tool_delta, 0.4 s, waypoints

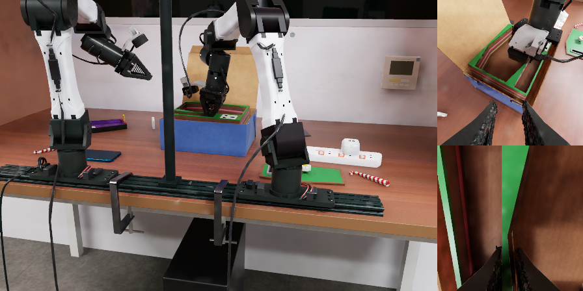R -26 270 1114, -18 98 8, 22 -4 97, 11. L -210 147 1123, 82 53 20, 23 0 -97, 24. Camera 367, 0 31 95, 100 -1 0

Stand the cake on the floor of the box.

R488491537505496500489 L500500500500500500500
